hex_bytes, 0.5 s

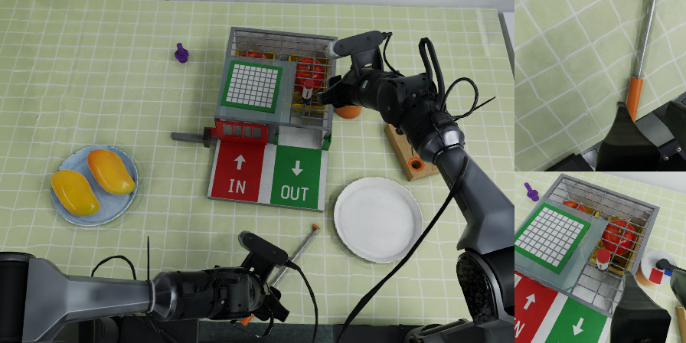R 158 649 446, -20 76 62, 95 -1 31, 40. L -1 779 85, 17 98 11, 84 -9 -53, 41. Camera 850, 0 92 38, 100 0 0

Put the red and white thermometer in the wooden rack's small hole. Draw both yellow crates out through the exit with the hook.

7EF6D086B82682180B9AC72384E7948467EC8D194E
